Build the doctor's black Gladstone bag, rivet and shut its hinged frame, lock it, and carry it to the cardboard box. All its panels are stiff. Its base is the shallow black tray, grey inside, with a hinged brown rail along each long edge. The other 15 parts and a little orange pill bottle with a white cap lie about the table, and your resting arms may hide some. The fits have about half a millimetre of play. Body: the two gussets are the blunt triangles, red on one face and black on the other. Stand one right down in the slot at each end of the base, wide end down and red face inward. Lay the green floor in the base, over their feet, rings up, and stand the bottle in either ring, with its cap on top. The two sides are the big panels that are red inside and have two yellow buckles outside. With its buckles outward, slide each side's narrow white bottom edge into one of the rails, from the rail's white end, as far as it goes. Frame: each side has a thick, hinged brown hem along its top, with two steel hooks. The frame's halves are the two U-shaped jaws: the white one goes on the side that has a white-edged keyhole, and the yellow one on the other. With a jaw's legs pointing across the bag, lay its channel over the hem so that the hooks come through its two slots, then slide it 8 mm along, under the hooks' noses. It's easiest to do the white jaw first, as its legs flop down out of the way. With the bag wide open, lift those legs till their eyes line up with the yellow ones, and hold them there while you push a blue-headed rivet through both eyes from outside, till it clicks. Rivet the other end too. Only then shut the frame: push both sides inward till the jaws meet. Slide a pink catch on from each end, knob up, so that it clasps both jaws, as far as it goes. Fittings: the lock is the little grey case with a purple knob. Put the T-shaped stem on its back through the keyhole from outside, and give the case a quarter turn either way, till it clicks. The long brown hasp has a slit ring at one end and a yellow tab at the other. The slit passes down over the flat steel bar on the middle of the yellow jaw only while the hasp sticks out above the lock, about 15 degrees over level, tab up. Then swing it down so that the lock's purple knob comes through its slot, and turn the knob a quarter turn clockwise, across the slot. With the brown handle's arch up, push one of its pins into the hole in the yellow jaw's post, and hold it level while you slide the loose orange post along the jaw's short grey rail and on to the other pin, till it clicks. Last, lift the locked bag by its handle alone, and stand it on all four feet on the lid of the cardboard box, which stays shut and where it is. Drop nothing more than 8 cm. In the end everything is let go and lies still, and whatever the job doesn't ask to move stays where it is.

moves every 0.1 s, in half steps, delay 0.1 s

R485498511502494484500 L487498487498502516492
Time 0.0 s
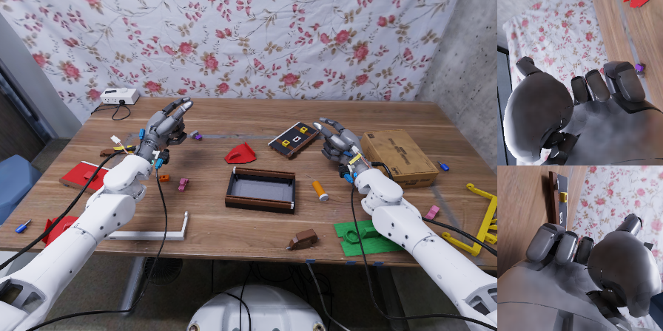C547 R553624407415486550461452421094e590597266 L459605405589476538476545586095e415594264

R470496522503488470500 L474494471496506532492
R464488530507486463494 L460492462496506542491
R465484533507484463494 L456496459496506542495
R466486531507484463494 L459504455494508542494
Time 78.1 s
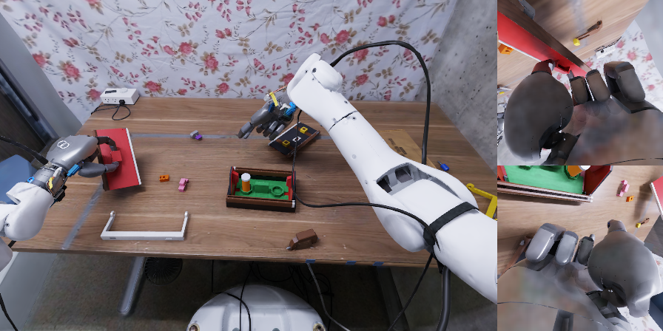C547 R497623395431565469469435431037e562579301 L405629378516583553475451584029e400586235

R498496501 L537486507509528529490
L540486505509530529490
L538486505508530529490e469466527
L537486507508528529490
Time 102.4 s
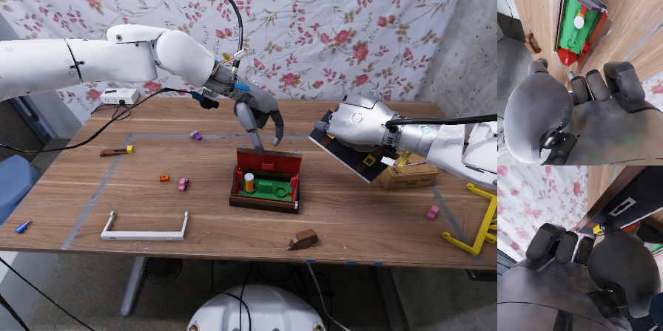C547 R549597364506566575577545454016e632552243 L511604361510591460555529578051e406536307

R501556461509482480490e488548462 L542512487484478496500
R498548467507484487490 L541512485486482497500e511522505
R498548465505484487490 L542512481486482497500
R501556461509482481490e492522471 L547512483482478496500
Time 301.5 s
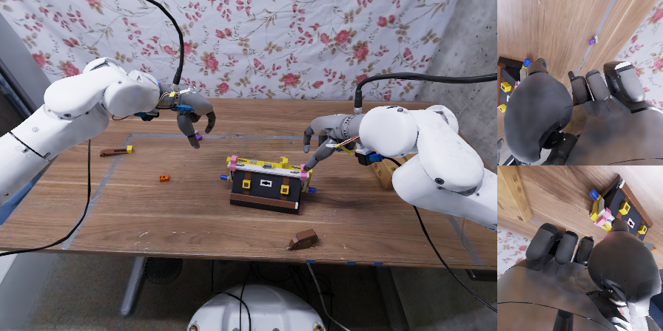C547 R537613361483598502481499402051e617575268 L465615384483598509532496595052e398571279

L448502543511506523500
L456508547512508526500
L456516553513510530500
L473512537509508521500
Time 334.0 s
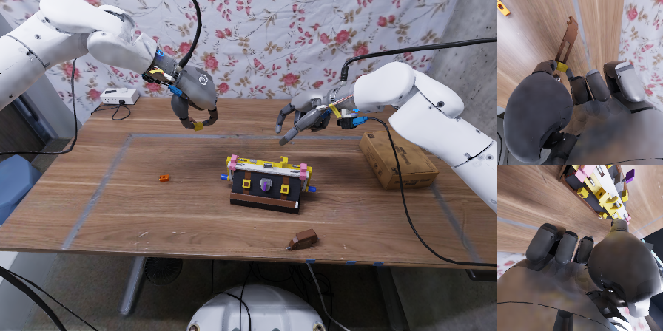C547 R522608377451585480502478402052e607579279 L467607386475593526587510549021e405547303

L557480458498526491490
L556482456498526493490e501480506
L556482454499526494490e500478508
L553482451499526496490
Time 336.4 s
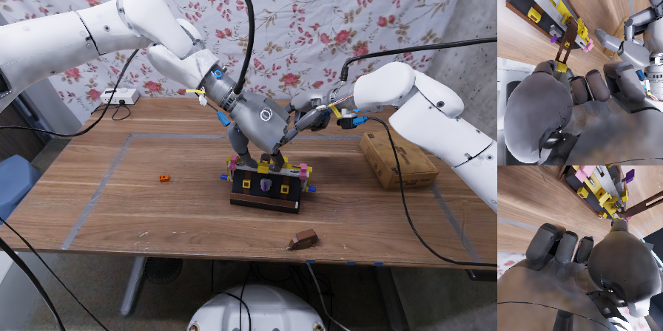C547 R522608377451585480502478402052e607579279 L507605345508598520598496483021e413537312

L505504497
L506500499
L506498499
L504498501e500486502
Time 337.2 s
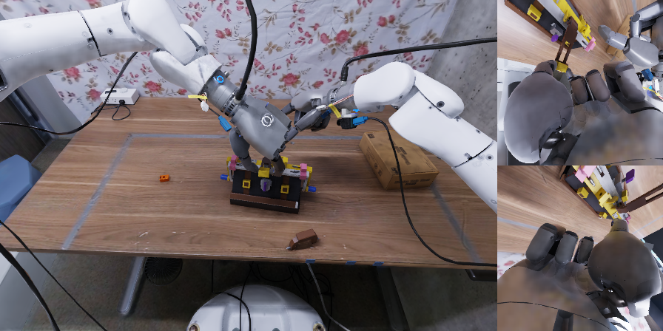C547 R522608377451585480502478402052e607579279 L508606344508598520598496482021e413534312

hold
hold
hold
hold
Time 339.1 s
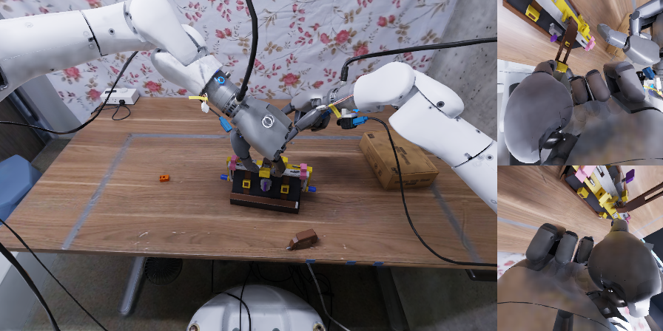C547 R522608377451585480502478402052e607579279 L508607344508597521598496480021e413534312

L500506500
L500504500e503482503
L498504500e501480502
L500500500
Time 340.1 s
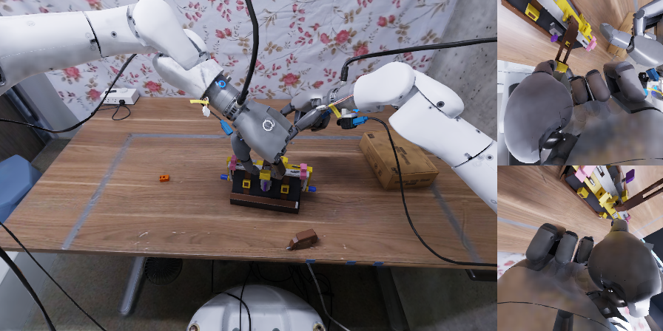C547 R522608377451585480502478402052e607579279 L508608344508598520598496480021e414532312

L499500504
L497502503
L498504501e501484502
L498504501e500482502
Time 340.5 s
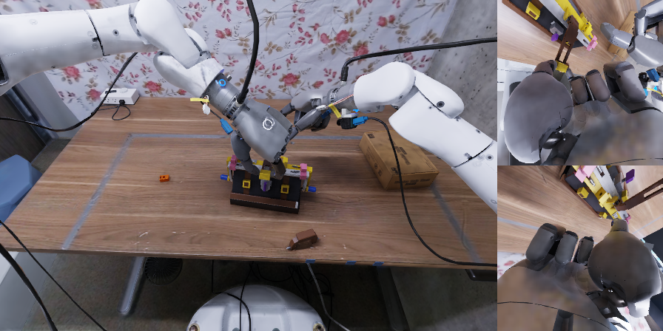C547 R522608377451585480502478402052e607579279 L508608344508598519598496480021e414532313

L500500500
L500500500
hold
hold
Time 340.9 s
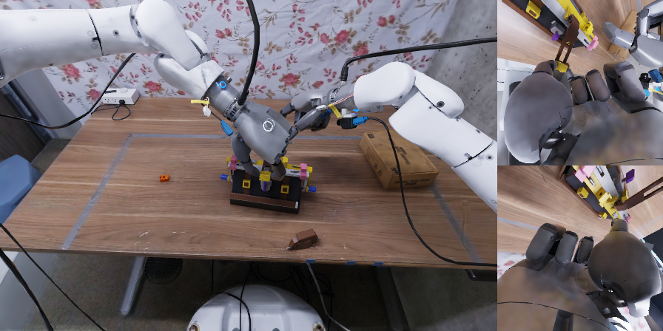C547 R522608377451585480502478402052e607579279 L509609343508598519598496480021e415530313

hold
hold
L499494504492500500490
L500490508484502500490
L502492511487502501490
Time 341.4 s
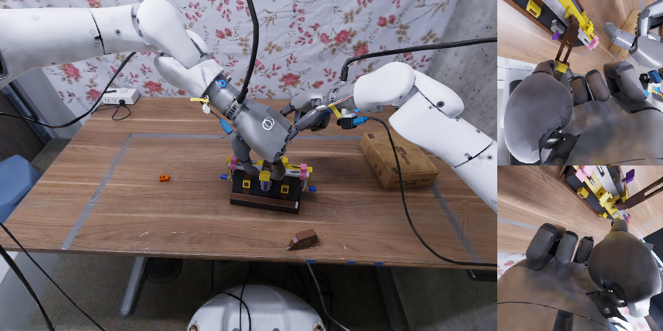C547 R522608377451585480502478402052e607579279 L508608344508599515598495480021e416530314

L502498507
L501502504e507482504
L500502502e503480503
L500500500
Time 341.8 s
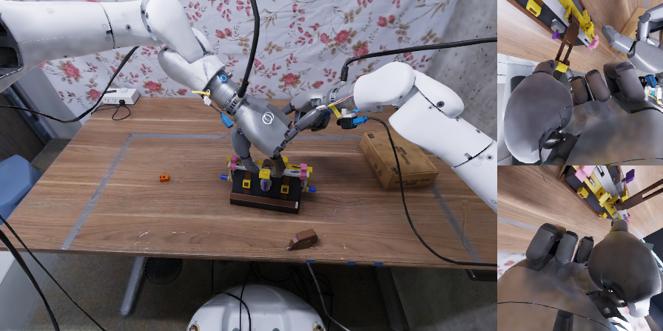C547 R522608377451585480502478402052e607579279 L508608345508599511598495479021e420528316

L500500500
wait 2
L500502500
L500504498504500499490
L500504500
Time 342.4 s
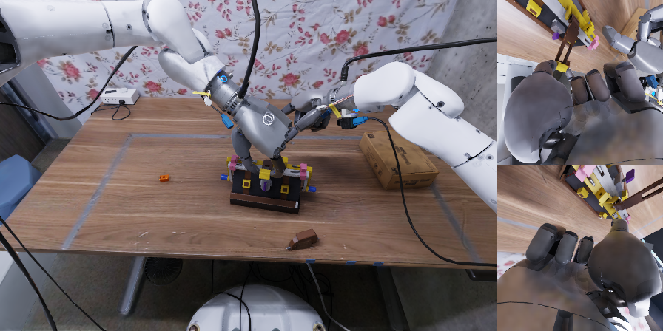C547 R522608377451585480502478402052e607579279 L508608345507599512598495479021e420527316

L500500500
L500500500
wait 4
L500502498504500499490
L500504498507500498490
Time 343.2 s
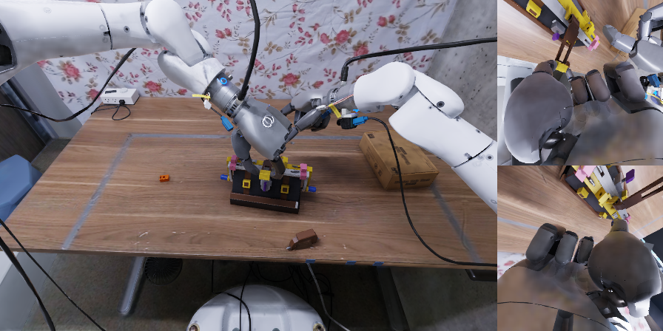C547 R522608377451585480502478402052e607579279 L508609344508599514598495479021e418527315

L500504498
L500504500
L500502500
L498502500
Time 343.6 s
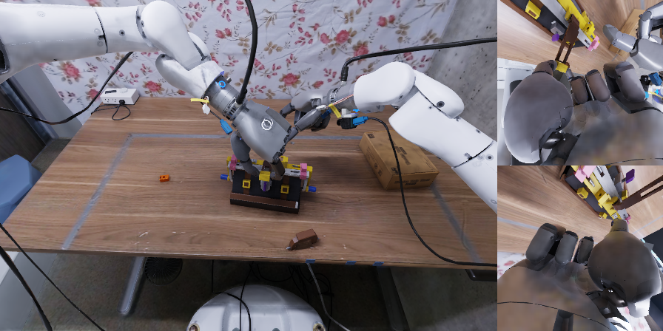C547 R522608377451585480502478402052e607579279 L508610344509598516598495479021e417528314

L497502497
L497502497
L499504498
hold
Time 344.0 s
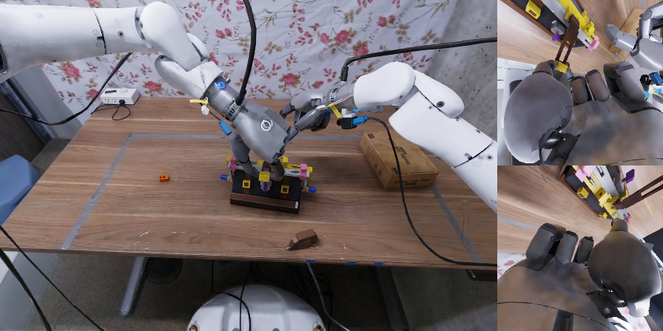C547 R522608377451585480502478402052e607579279 L508610344509598516598494479021e416528314

L502504500e503490503
L503504503e505490503
L501502502
L500500500
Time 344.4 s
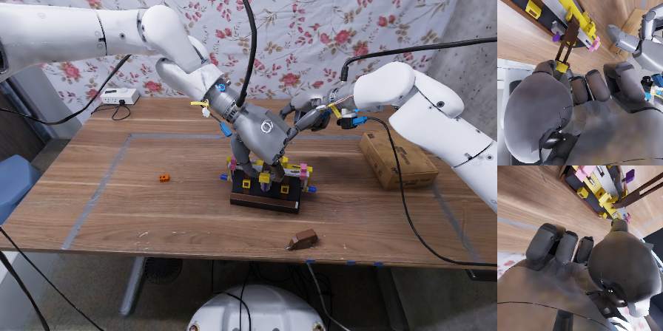C547 R522608377451585480502478402052e607579279 L508611344509598516598494479021e416527314

hold
L500502500
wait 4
L498512493517500498490
L495524486532500495490
L493528480537500492490
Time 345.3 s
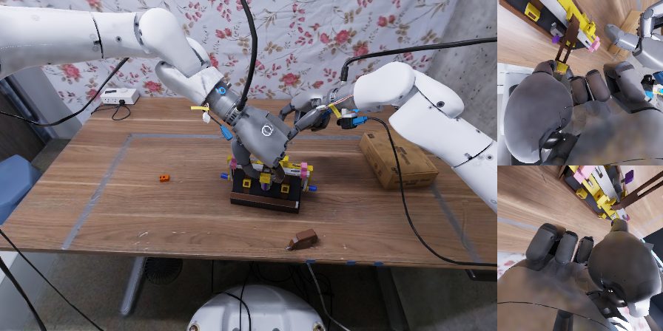C547 R522608377451585480502478402052e607579279 L509612344510597524598495479021e413528312

L492530482537500492490
L492532484537500492490
L493534486535500492490
L493534488535500492490
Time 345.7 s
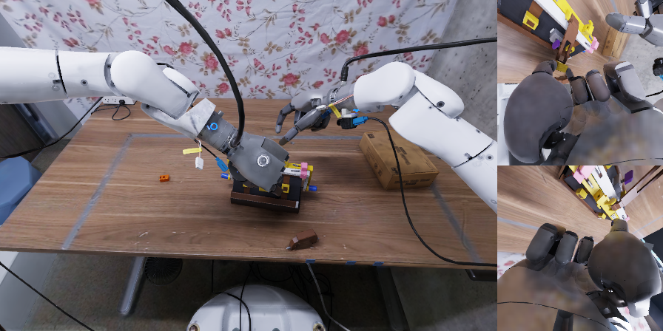C547 R522608377451585480502478402052e607579279 L508619342516584552597496476021e400534302

L495536488537500492490
L496536491537498492490
L496538493535498492490
L496526493517500496490
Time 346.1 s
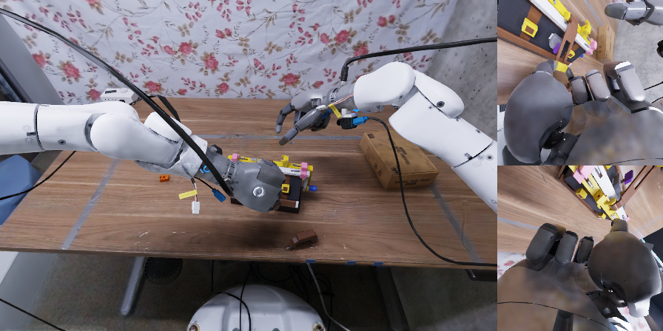C547 R522608377451585480502478402052e607579279 L508624342520568571597498475021e394540294

L495524495515500495490
L497522503522500495490
L497528497521498497490
L497518497511498498490
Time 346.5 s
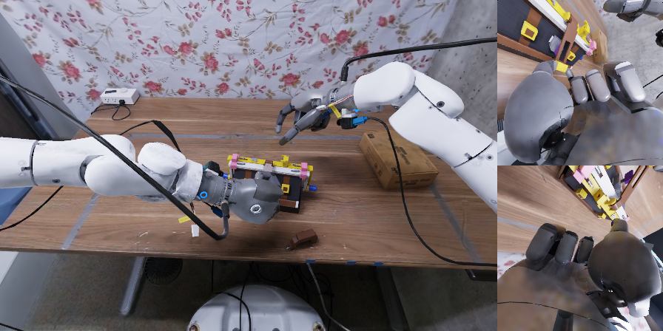C547 R522608377451585480502478402052e607579279 L508628343522555580597498475021e391545289

L497516497509498498490
L495516503515500497490
L498520501517500498490
L497522503515498497490
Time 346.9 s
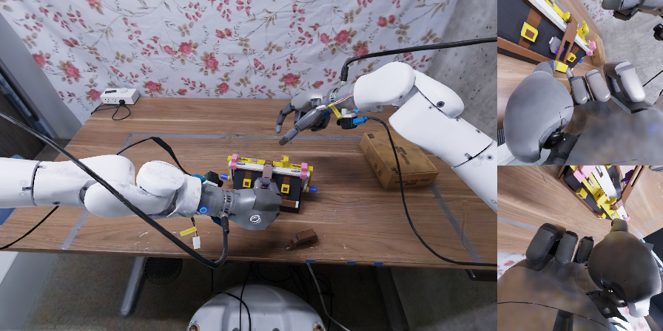C547 R522608377451585480502478402052e607579279 L508630343524546586597498474021e391548287

L498518501511498498490
L498512500
L498506500
L498504500
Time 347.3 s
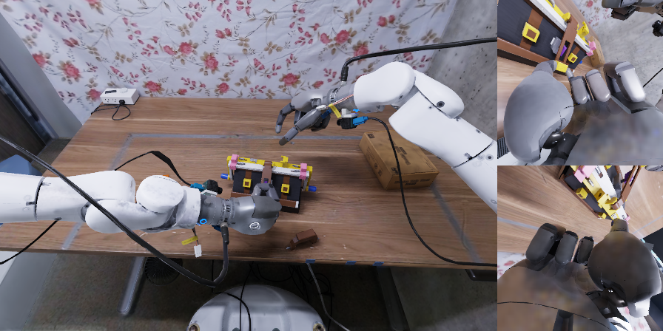C547 R522608377451585480502478402052e607579279 L508632343524540589597499475021e391551286

L498504500
L498504501
L498504501
L498504500
hold
L499508504506500499490
L499512506515500497490
L499516504517500496490
L500512500509500498490
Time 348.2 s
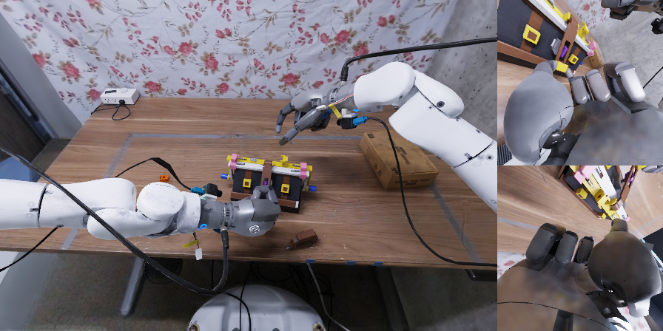C547 R522608377451585480502478402052e607579279 L508634344524533591597500475021e391553285

L501512502509500498490
L502510507515500497490
L501514506515500495490
L502514507515500495490
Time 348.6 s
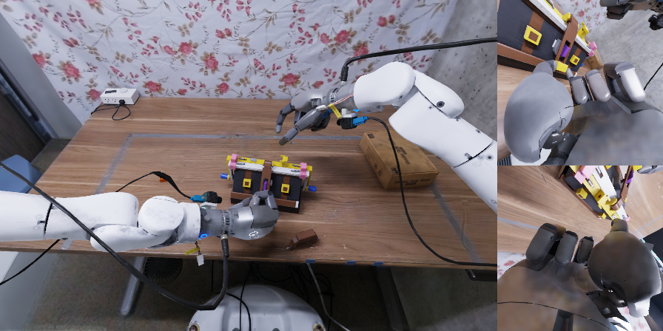C547 R522608377451585480502478402052e607579279 L508636346525524594597500474021e392556284

L502514507517500498490
L502514507515500497490
L502512507515500495490
L502512507517500496490
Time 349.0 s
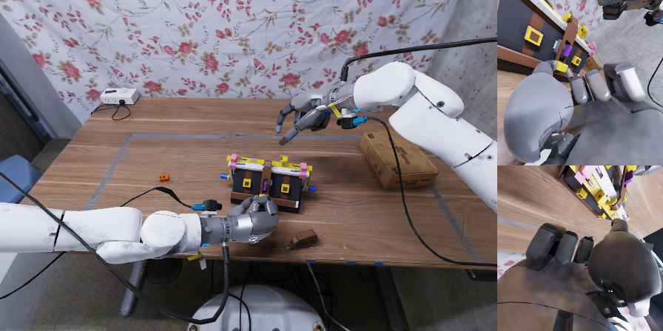C547 R522608377451585480502478402052e607579279 L508638348525511596597502474021e395561284

L502512509515500495490
L503508505509500498490
L501504502
hold
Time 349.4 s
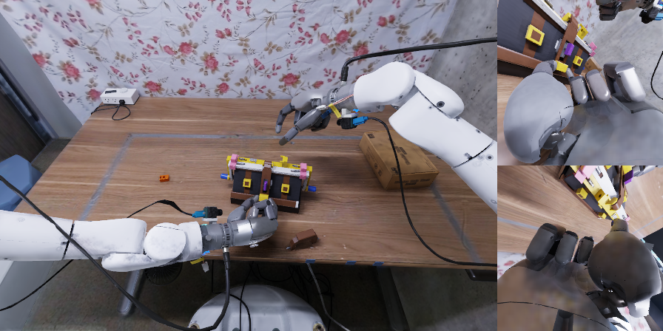C547 R522608377451585480502478402052e607579279 L509640349525504597597502475021e396564284

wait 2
L500500500500500500520
L500500500500500500520
L500498500500500500515
hold
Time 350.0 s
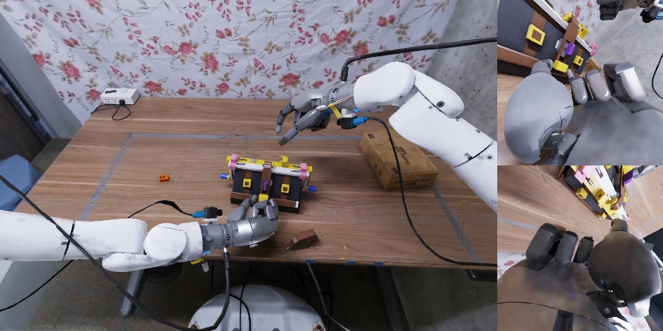C547 R522608377451585480502478402052e607579279 L509640349525504597597502475035e396564284

hold
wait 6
L493490476498500500500
L487478452496500499500
L490440465485502501500
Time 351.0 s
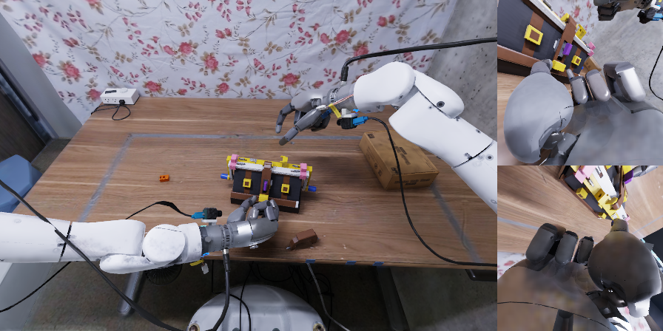C547 R522608377451585480502478402052e607579279 L508638344526505597597501474035e394561283

L494406492477502503500
L500376518475502500500
L500374525475502500500
L500428527473502502494
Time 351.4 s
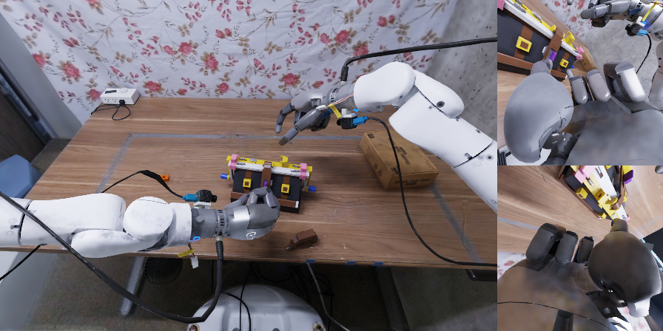C547 R522608377451585480502478402052e607579279 L508622342527527593596497473035e388551281

L504474528471504501494
L501518521477502503495
L502526517485502501500
L502532509489502502500
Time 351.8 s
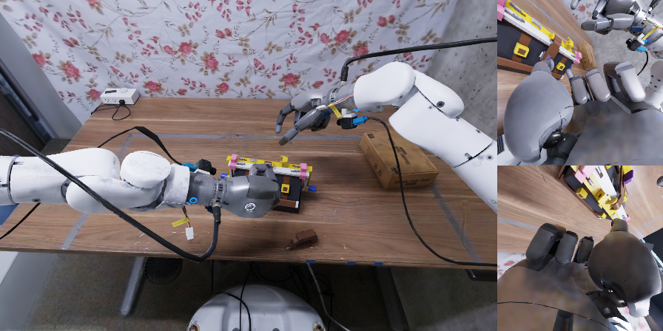C547 R522608377451585480502478402052e607579279 L508620345528541587596493473030e388545284

L503528505491502502500
L503522503492502500500
L504520501494502501500
L501518502494500501500
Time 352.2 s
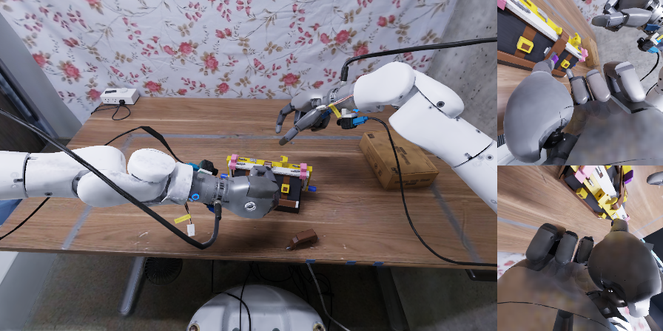C547 R522608377451585480502478402052e607579279 L508625347528546584596492472030e390546286

L502518500494500501500
L502518500494500501500
L502518499
L502510499
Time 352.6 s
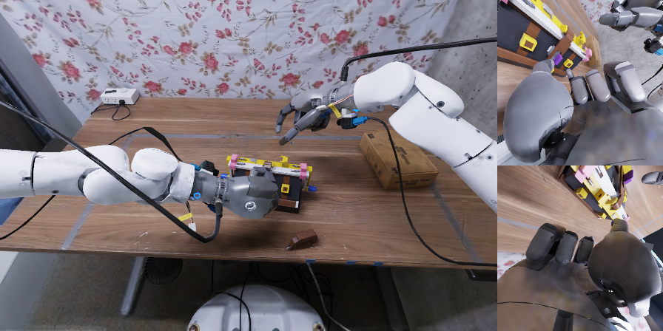C547 R522608377451585480502478402052e607579279 L508628347528550582596491473030e391547288

L502506499
L502504499
L502504499
hold
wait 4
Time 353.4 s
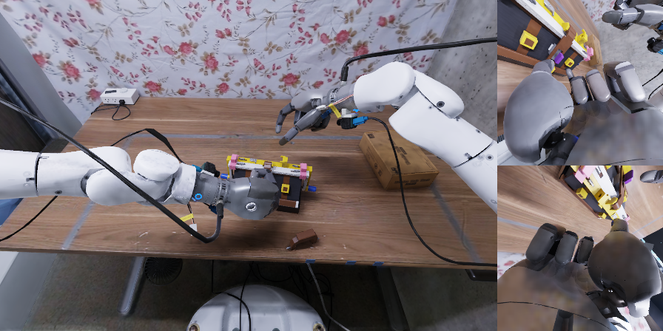C547 R522608377451585480502478402052e607579279 L508629347528550582596491473030e392547288

L502506509500502502500
L505510515500504502500
L506510518501504502500
L505504514
L505502512501502502500
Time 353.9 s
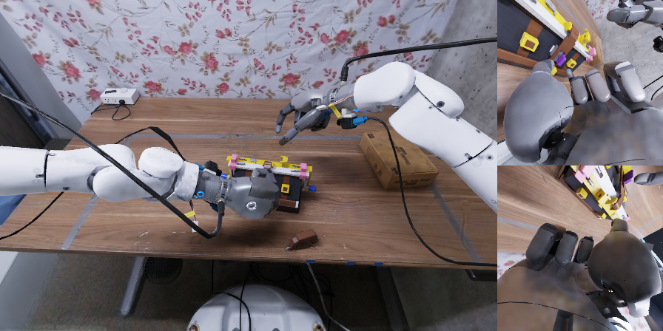C547 R522608377451585480502478402052e607579279 L509631349529550581595492471030e393548290

L505504512
L505504515501502502500
L505504515501502502500
L505502514
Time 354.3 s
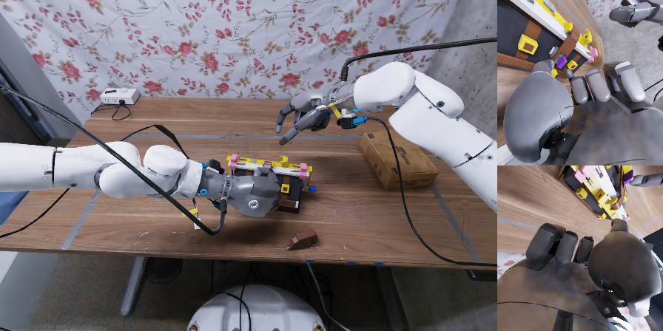C547 R522608377451585480502478402052e607579279 L510632351529551581595494469030e394548292

L504500509500502502471
L501498504500502502471
L499496504502500500495
L499496504
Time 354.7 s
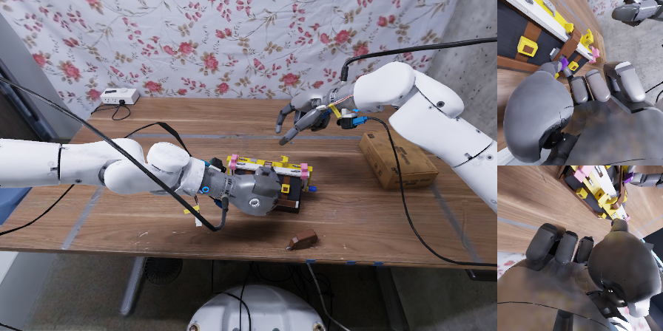C547 R522608377451585480502478402052e607579279 L510633352530551581595495468004e395548293

L499496504
L499496504
L499496504
L499496504
L499498504
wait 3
L500498502503508513498
L500498502504516526498
L501496502507520532498
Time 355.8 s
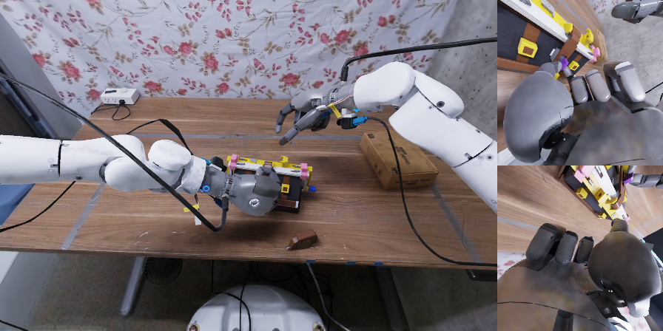C547 R522608377451585480502478402052e607579279 L510633352529552580593503464004e397546296

L501496502507520532498
L503496503507520532498
L503496503507520532498
L504496501509522533498
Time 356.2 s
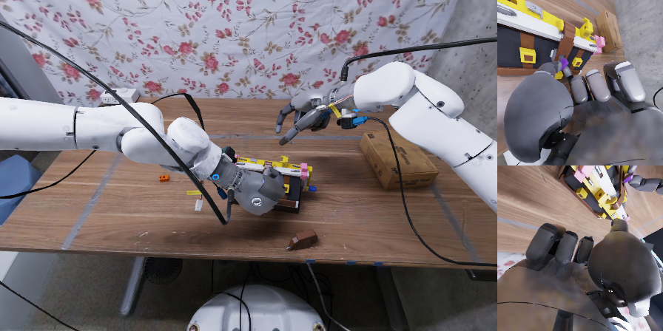C547 R522608377451585480502478402052e607579279 L509633352527556578585525453004e403539304

L504496501509522533498
L506496501507522532498
L506498501507520532498
L506498501507520532498
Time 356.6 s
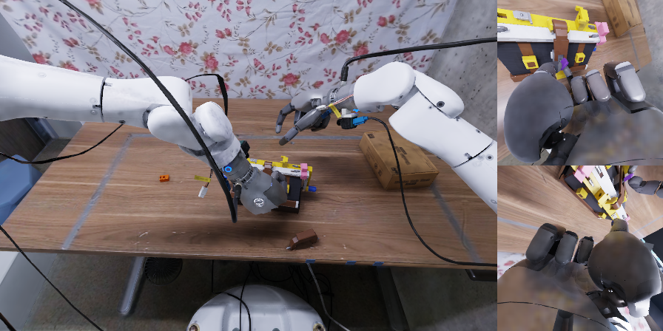C547 R522608377451585480502478402052e607579279 L509632352525558577569545444004e413533312

L506498499507522532498
L506498501507522532498
L506498499506522534498
L506498499506522534498
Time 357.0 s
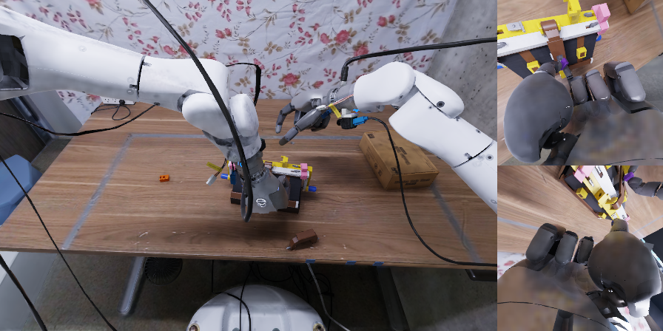C547 R522608377451585480502478402052e607579279 L509632353522561576549561438004e427527318

L506498499509522533498
L504500499509522533498
L504500499506522534498
L506500499506522534498
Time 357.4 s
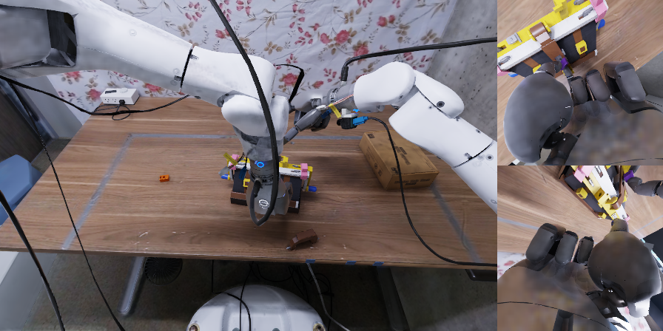C547 R522608377451585480502478402052e607579279 L509631353519561576528571436004e441522321

L506500499506520534498
L504500499507520532498
L504502499509522533498
L504502499508522535498
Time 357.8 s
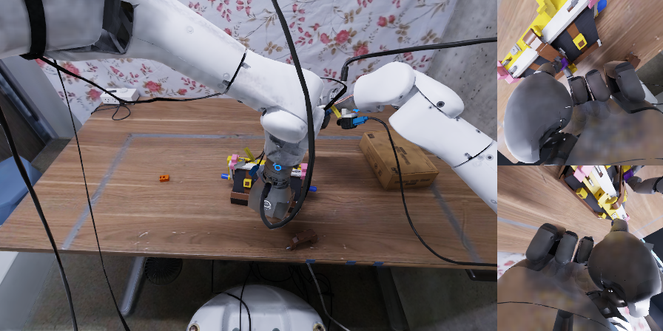C547 R522608377451585480502478402052e607579279 L509631353515563576503577436004e457517320

L504502499506522534498
L500500500500500500498
L500500500500500500498
hold
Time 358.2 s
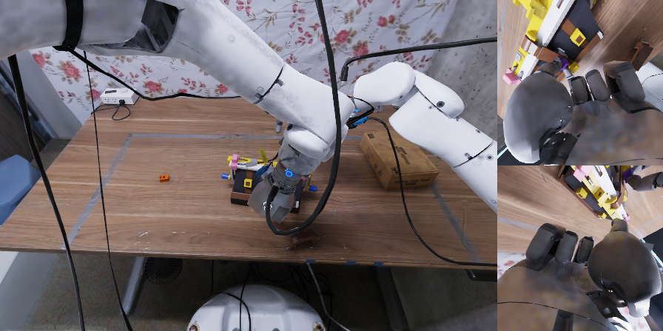C547 R522608377451585480502478402052e607579279 L509631353514562577489578439004e468515318

L500502500501504506498
hold
hold
hold
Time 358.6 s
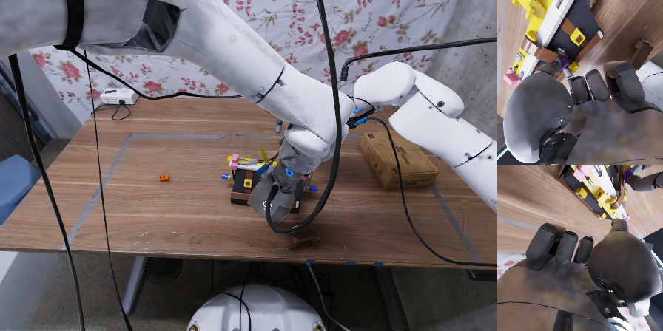C547 R522608377451585480502478402052e607579279 L509631353513563577487578439004e468515318

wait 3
L498502500500500500522
L498502500500500500522
L498502500500500500514
L497502497
L497502497
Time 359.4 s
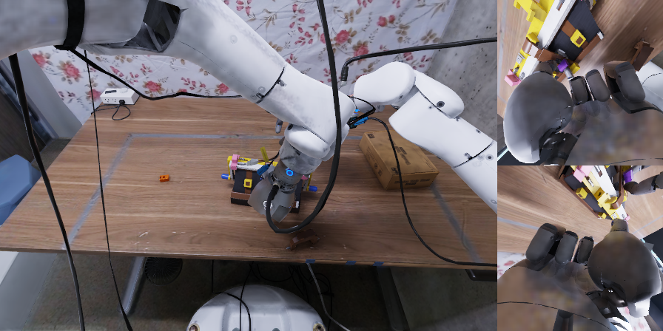C547 R522608377451585480502478402052e607579279 L510631354514562577487578439020e469515318

L497500497
L497500497
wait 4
R508488473505496497500 L497488485
R517476446509492496500 L494476472
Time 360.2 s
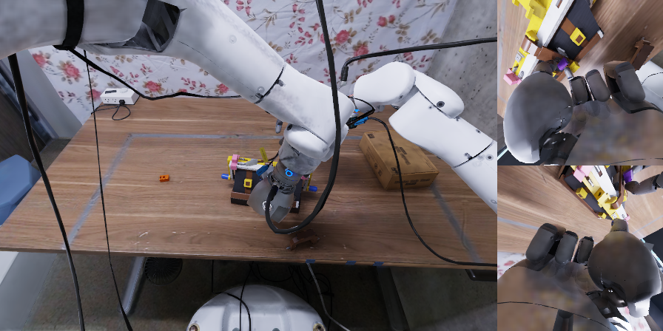C547 R522607375452585481502479402052e608578278 L508630352513563577487578439021e468514318

R525474432510490494500 L498468465
R519490453503492495500 L501476480e511466490
R520496451505492497494 L489480487503494497500e499468496
R523496438507490496494 L472474495510488494500
